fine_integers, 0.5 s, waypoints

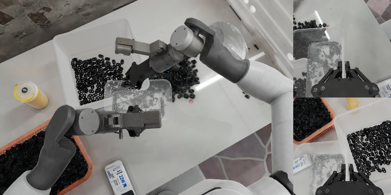R 444 -51 225, 18 69 -70, 87 -44 -21, 7. L 303 -52 228, -13 -60 -79, -87 45 -20, 7. Camera 163 24 1016, 25 -14 -96, -49 -87 0
44385,-5061,22509,-21596,-12031,-7197,682,30296,-5239,22752,12945,-22850,6682,663

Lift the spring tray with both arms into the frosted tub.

58151,-3582,22110,-21976,-11747,-7460,0,43547,-2759,22279,12562,-23094,6539,0
